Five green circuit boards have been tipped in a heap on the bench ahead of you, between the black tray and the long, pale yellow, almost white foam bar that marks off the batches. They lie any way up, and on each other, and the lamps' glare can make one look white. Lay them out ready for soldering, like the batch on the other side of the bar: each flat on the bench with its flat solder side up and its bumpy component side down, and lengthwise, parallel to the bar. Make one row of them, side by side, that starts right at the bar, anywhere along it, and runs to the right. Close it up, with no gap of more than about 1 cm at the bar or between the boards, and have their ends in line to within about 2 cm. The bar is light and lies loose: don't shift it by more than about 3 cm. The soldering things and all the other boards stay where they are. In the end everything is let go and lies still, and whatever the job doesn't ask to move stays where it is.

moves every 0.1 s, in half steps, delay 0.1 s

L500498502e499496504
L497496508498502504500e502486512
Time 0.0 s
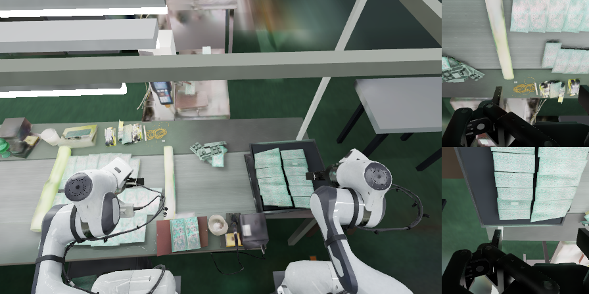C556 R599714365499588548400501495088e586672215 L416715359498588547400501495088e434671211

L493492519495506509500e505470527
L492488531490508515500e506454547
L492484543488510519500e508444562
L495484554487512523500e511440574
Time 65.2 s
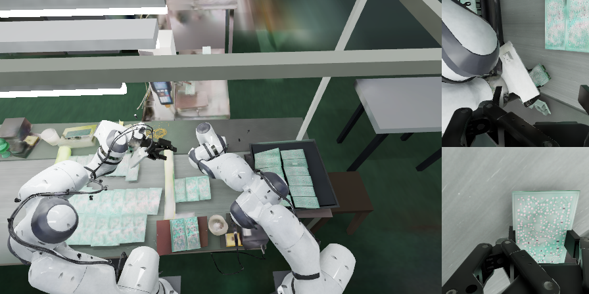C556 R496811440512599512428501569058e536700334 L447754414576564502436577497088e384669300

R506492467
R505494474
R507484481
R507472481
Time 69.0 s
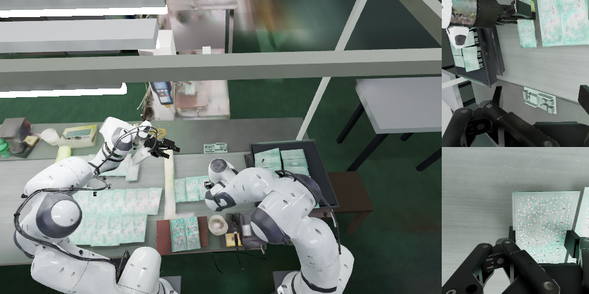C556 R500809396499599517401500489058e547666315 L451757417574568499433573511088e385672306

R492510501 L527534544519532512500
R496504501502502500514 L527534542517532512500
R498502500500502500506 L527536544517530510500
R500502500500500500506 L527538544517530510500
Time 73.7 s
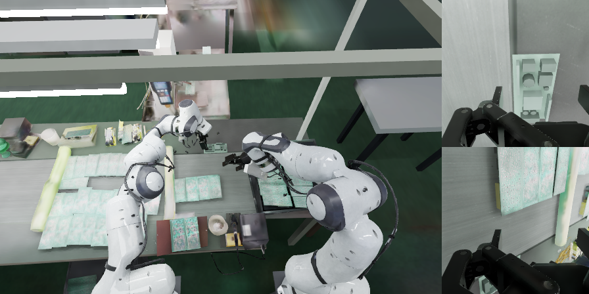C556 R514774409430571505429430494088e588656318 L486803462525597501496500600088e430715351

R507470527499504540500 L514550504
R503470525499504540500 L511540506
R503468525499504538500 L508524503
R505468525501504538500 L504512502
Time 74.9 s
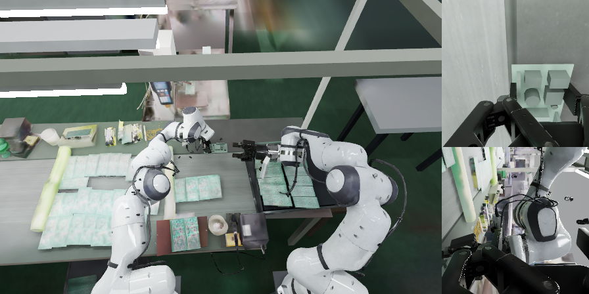C556 R514756424401499512501400500088e609672333 L488812463525597501496500600057e432720352

R479498503 L500444484495496493490
R490500503 L501432474487490488490
R504502502 L497452479491494491490
L503462476487490488490
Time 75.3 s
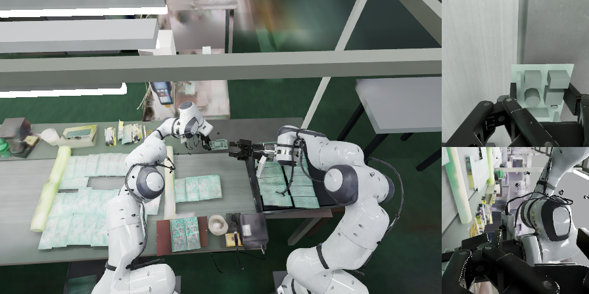C556 R512755424401500513500400500088e608673335 L487800460530595497492505600057e428714351

L514464468480482481490
L509458463475480477490
L503460464475480479490
L511470465477480479490
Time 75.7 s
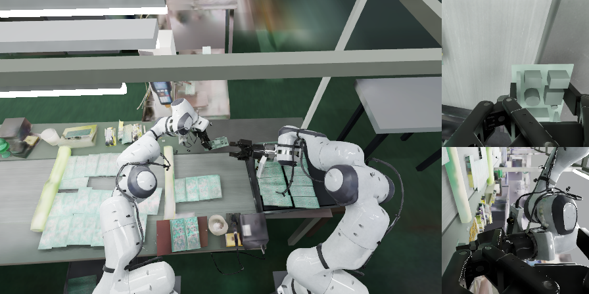C556 R512755424401500512500400500088e608673335 L489793455543590489481521596057e423712350

L514470468477480479490
L511468465477480477490
L509468465477480477490
L511470465477480477490
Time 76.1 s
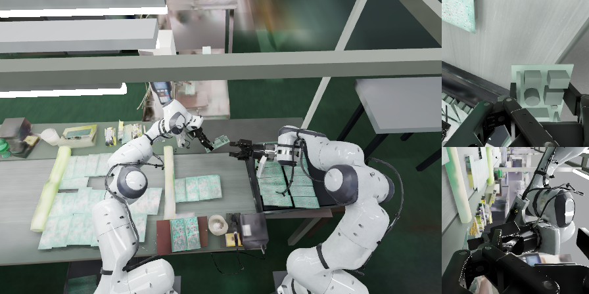C556 R512755424401500512500400500088e608673335 L492787448559579482472541587057e415711348

L512468467477480477490
L512468467477480477490
L510468467477478477490
L510468467477478477490
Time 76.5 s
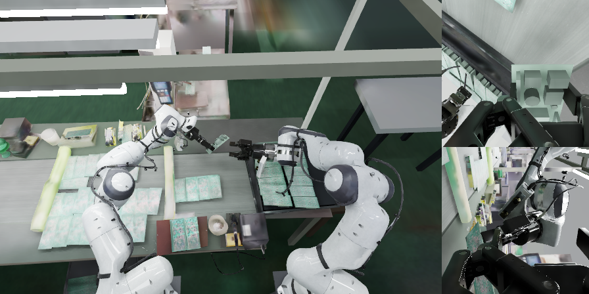C556 R512755424401500512500400500088e608673335 L494780441575563479467563571057e404710345

L510468467479480477490
L510468467479480479490
L512468467477478479490
L511466465477478477490
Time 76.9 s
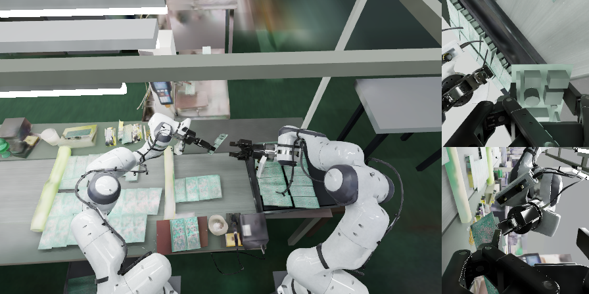C556 R512755424401500512500400500088e608673335 L496774435587547483469579553057e394710339

L511466465477480477490
L511468465477480477490
L512466467479478477490
L510466467479478477490
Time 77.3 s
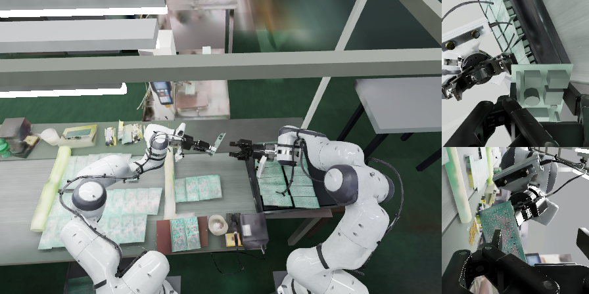C556 R512755424401500512500400500088e608673335 L498767429595529490476591534057e384711333

L509466465477478479490
L508466467477480479490
L510470471480480479490
L507480481488488486490
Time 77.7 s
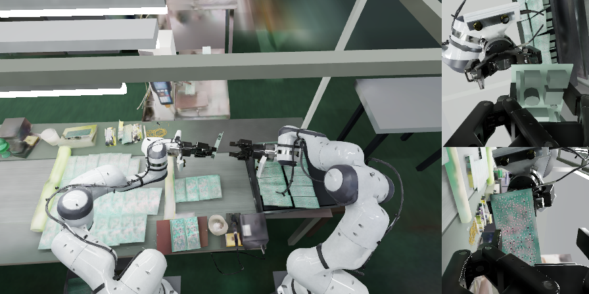C556 R512755424401500512500400500088e608673335 L499762423599515500485597517057e377713327

L504484484489490489490
L506480487489490491490
L506480483489488489490
L502486482491492491490
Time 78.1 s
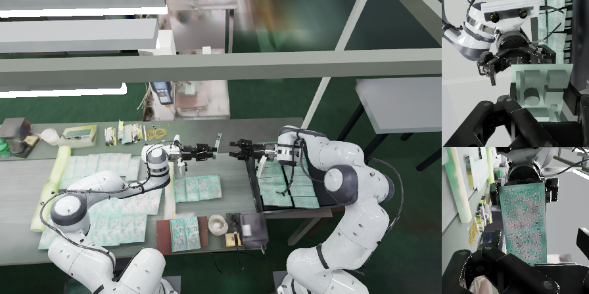C556 R512755424401500512500400500088e608673335 L500759420600507507492599508057e373716323

L499488490495494493490e489500489
L503488492495494493490
L507486489493492493490
L504488486493492493490
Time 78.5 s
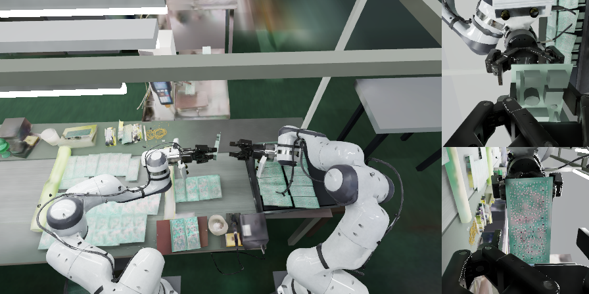C556 R512755424401500512500400500088e608673335 L501756418599502512498600501057e370718320

L499492490497496496490
L499494496
L502496500
L502498498
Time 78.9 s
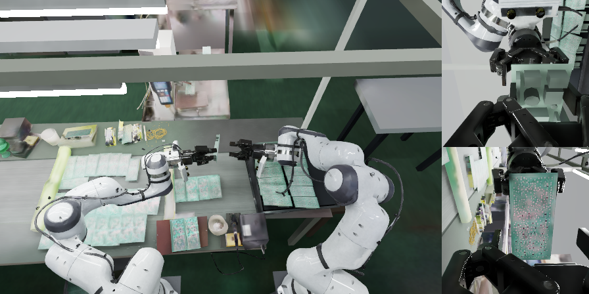C556 R512755424401500512500400500088e608673335 L500755417599500514500600500057e369719319

hold
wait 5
R488500502
R477500503
R459502509500502502500
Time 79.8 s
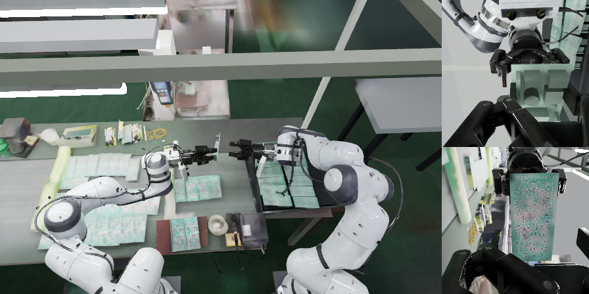C556 R510755424401500512500400500088e607674336 L501755417599500514500600500057e369719319

R448502513
R446502511
R452500510 Le504486502
R473496507 Le504484502
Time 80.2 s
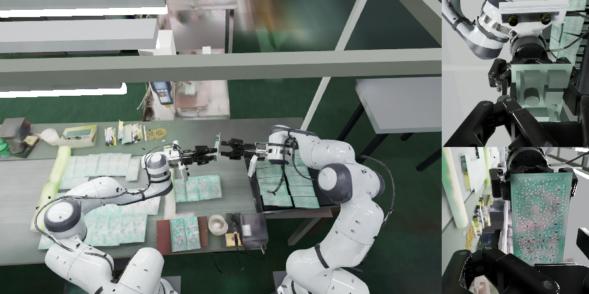C556 R499756426401499512501400500088e604676338 L500755417599500514500600500057e369718319

R487498504
R498500504502502500460
R500500502502502500460
R500500502500502500460
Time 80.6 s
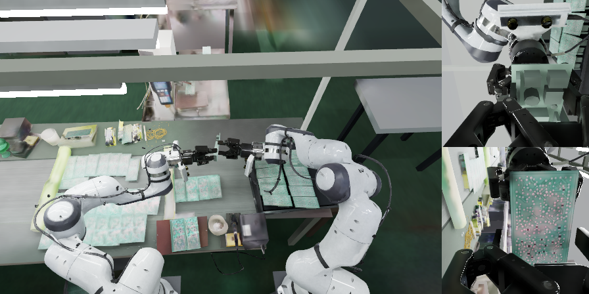C556 R498755427401499513501400500080e603676339 L501755417599500514500600500057e370717319

R500500500500502500460
R500500500500500500460
R498500500500500500460
R498498500500500500460 L502498500500500500531
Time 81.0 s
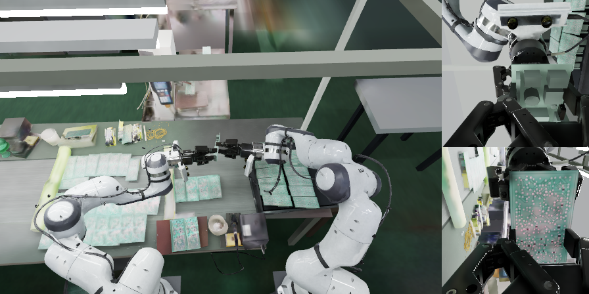C556 R498756427401499513501400500057e603676339 L500755417599500514500600500057e370717319

R498500500500500500460 L502500500500500500531
R498500498 L502500500500500500531
R502500500 L500502500500500500522e504486502
R516500498 L486502502500500500513e499482496
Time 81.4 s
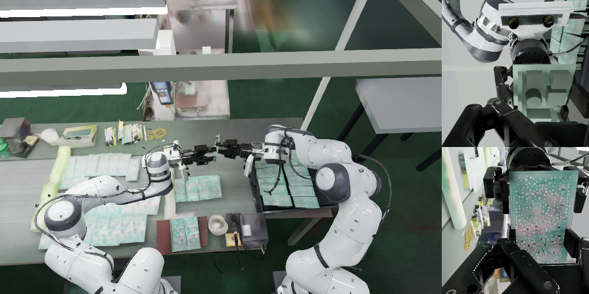C556 R497756427401499513501400500057e603676339 L501755417599500514500600500084e370716319

R527502495501500496490 L474500501
R535520482501498480490 L453498504499500504500
R532532474498496466490 L439500500499502508500
R518538472497494457490 L434496495497504520500
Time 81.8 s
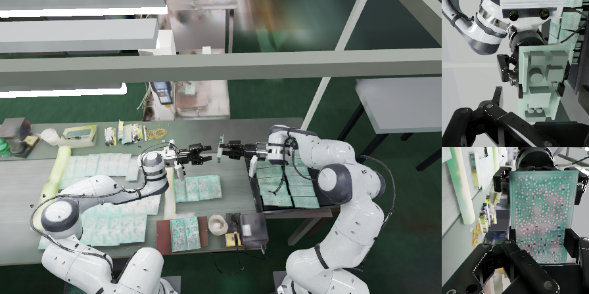C556 R503759425401508513492400499057e603673336 L494755418599502514498600500088e369711317

R511536475499494460490 L438494494496506528500
R511542477499496462490 L451494490495506536500
R513542476497496461490 L457494486495506536500
R513540477497496459490 L467498488496504528500
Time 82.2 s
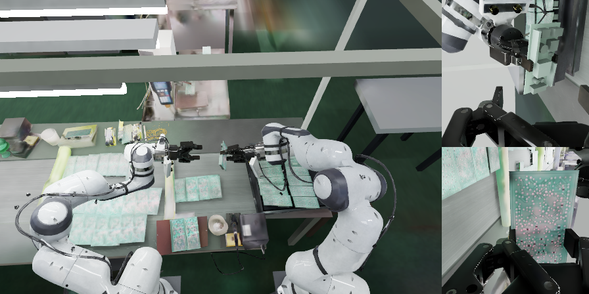C556 R506768419409540509460408499057e595665329 L481754417596526510474597498088e372694311

R511536479499494460490 L475498491497504520500
R511538477499496460490 L489502494499502508500
R515540478497496459490 L496502498
R515540478499496460490
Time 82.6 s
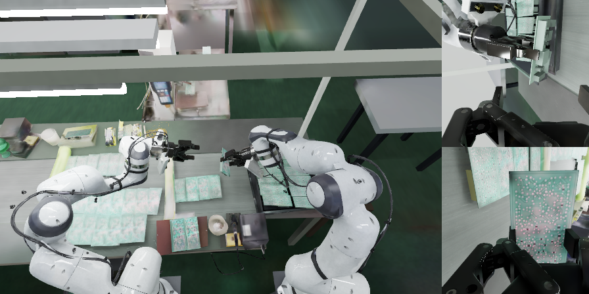C556 R508775415421562506438421498057e589661326 L478753416593534508466594498088e375685309

R513538477499496460490
R515538478499496460490
R515538478497496459490
R515536480497498459490
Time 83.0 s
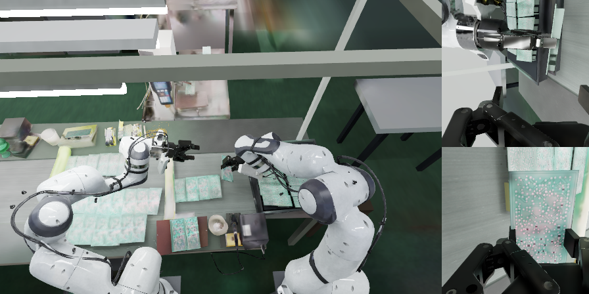C556 R511784410442581503419442495057e582659323 L478753416594534508466594498088e375685309

R519538480499498460490
R517536480501496458490
R517536480499496458490
R518538482499498458490
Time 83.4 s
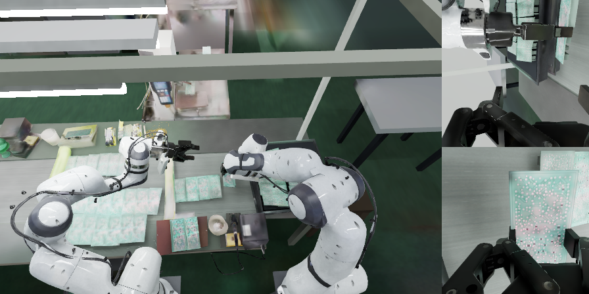C556 R514793405471596501405471492057e573660322 L478753416594534508466594498088e375685309

R516540484499498460490
R513538490500498468490
R509532495501498478490
R510524499500500484490
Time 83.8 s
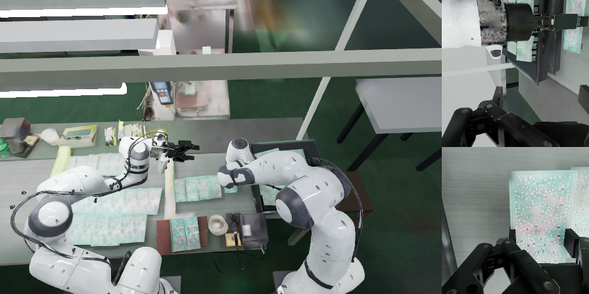C556 R516801401493600500401493490057e566662322 L478753416594534508466594498088e375685309

R510520499500500486490
R504512499501500490490
R502510500
R504510502
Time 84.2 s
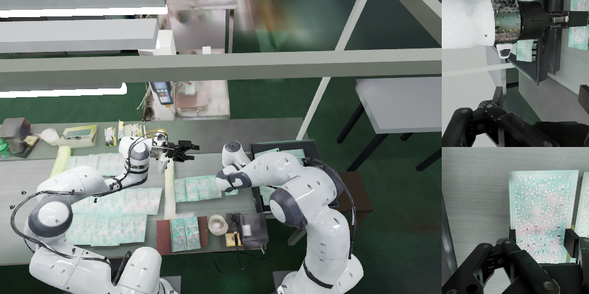C556 R517804400500600500401500489057e563664323 L478753416594534509466594498088e375685309

R503514504
R501514504
R501510504
R501504504
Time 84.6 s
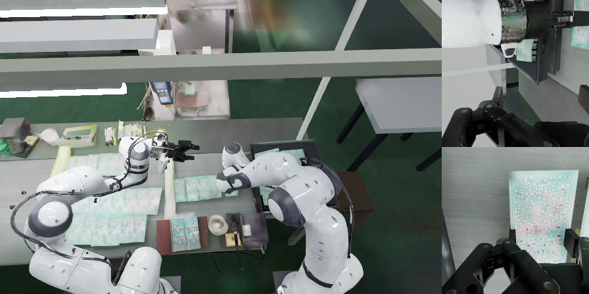C556 R517808400500600500401500490057e562665325 L478753416594534509466594498088e375685309

hold
R501498504
hold
hold
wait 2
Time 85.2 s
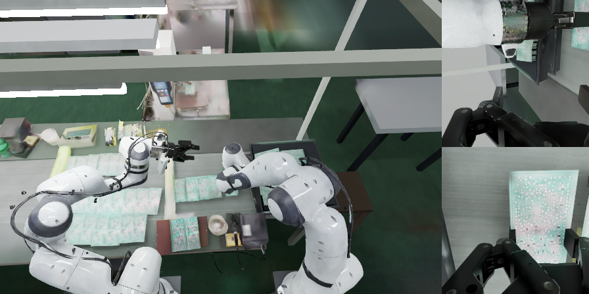C556 R517808401500600500401500490057e562665325 L478753416594534509466594498088e375685309

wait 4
R498502500
R496504499
R494510501
R492514501
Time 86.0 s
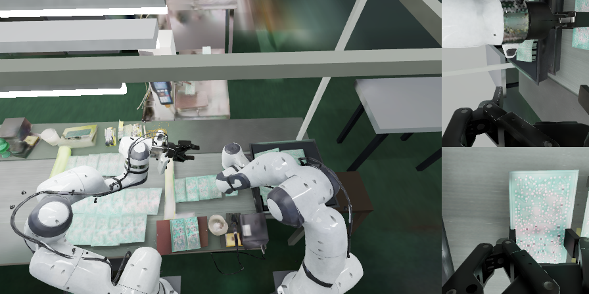C556 R516808401500600500401500490057e561666325 L478753416594534509466594498088e375685309

R490516503
R490516503
R494512503
R496508501
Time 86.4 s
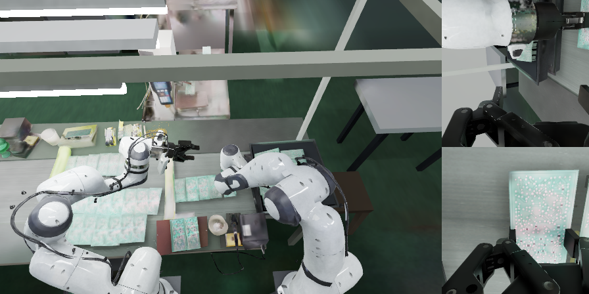C556 R515812401500600500401500490057e560668327 L478753416594534509466594498088e375685309

R498502502500500500514
R498500500500500500506
R500502500500500500506
hold
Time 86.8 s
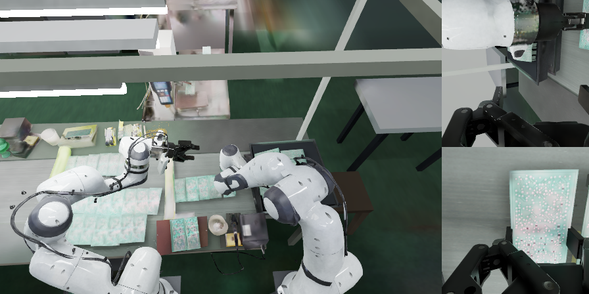C556 R514812401500600500401500490063e560668327 L478753416594534509466594498088e375685309

R498498498499500508500
R498496498498500516500
R501490496496498530500
R501486494495498538500
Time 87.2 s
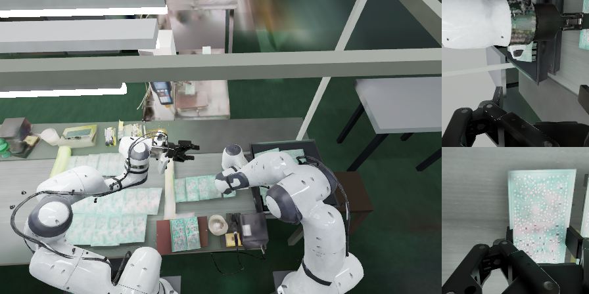C556 R514811401490600499401490490063e563668328 L478753416594534509466594498088e375685309

R491488493496500528500
R481494493498500512500
R471498492
R480500497
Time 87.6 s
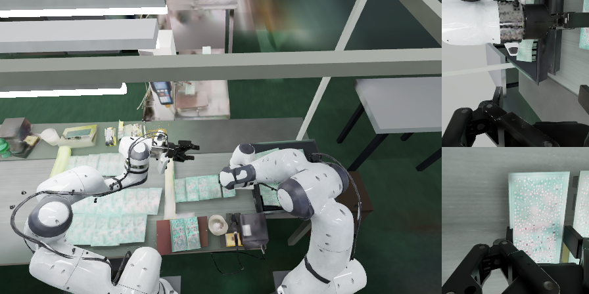C556 R512809400478598498403478490063e570667330 L478753416594534509466594498088e375685309

hold
hold
R502486498
R506470499
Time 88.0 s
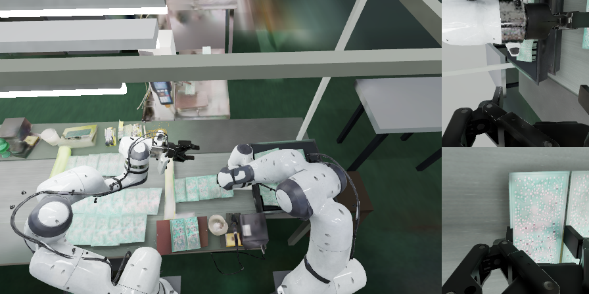C556 R511809400478598498403478490063e569665328 L478753416594534509466594498088e375685309

R514434498501500492526
R519410496502500484526
R519394496501500476523
R519396496502500472513
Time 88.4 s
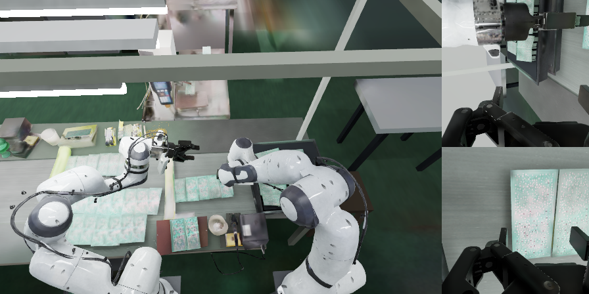C556 R513795400485599499402485489080e570660321 L478753416594534509466594498088e375685309

R518422502501500476500
R514444502502500482500
R508478499501500492500
R506494501
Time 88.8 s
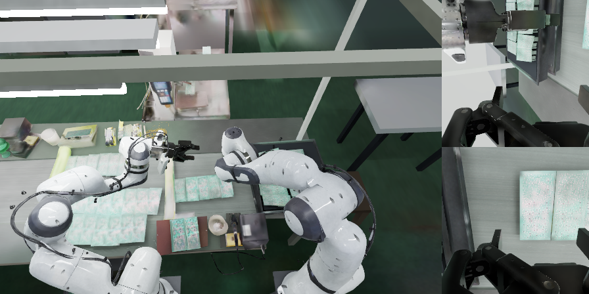C556 R516780401500600500401500489088e570655312 L478753416594534509466594498088e375685309

hold
hold
hold
hold
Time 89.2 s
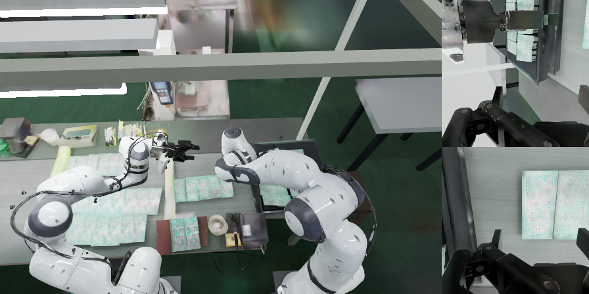C556 R516780401500600500401500489088e570655312 L478753416594534509466594498088e375685309

hold
hold
hold
hold
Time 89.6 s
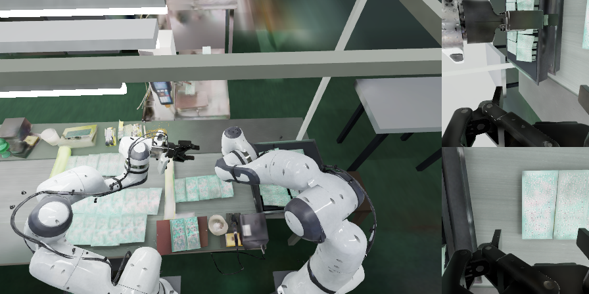C556 R516780401500600500401500489088e570655312 L478753416594534509466594498088e375685309

hold
hold
hold
hold
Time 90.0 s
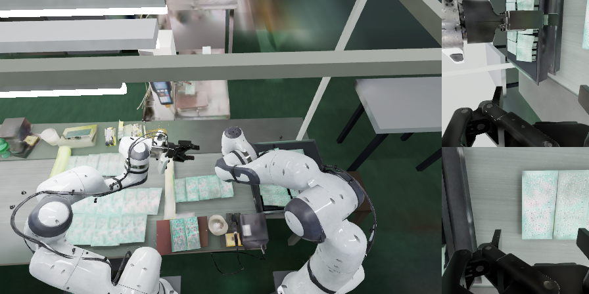C556 R516780401500600500401500489088e570655312 L478753416594534509466594498088e375685309

hold
hold
hold
hold
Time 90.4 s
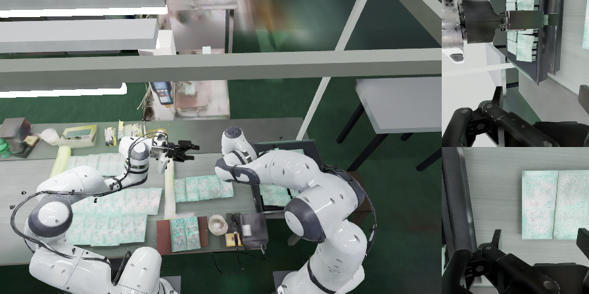C556 R516780401500600500401500489088e570655312 L478753416594534509466594498088e375685309

done
